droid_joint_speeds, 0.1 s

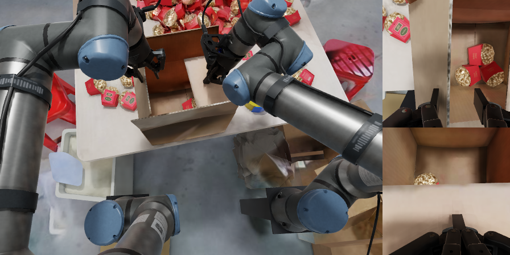R joints -52 -91 -112 -54 112 -61, 431 -12 230, -7 42 -90, 98 19 1, 0. L joints -87 -77 -105 -88 85 -6, 403 170 316, 1 -10 -100, 15 -98 10, 43. Camera 39 54 879, 33 0 -94, -5 -100 -1

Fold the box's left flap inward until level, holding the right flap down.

[0.00, 0.00, 0.00, 0.00, 0.00, 0.00, 1.00, -0.08, -0.04, -0.04, 0.09, -0.06, -0.08, 0.50]
